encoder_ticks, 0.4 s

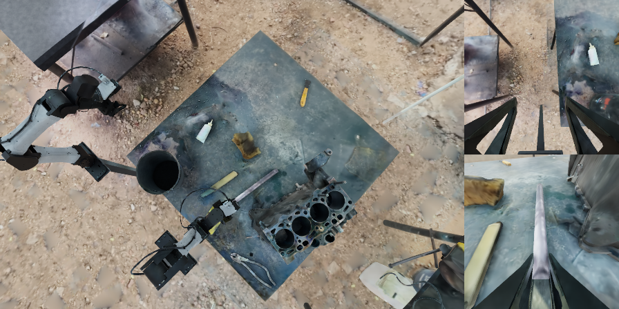R joints -3 92 20 38 5 5, 360 -343 37, 82 -13 -56, -17 -99 -2, 22. L joints -3 76 83 -64 -1 -2, 324 299 263, 53 0 -85, -1 -100 0, 74. Camera 377 -316 1249, 11 11 -99, 70 -72 0
2014,3100,2273,2482,2103,2103,22,2019,2918,2988,1318,2035,2027,74

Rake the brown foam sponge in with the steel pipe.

2013,3158,2262,2563,2097,2078,0,2019,2918,2988,1318,2035,2027,73
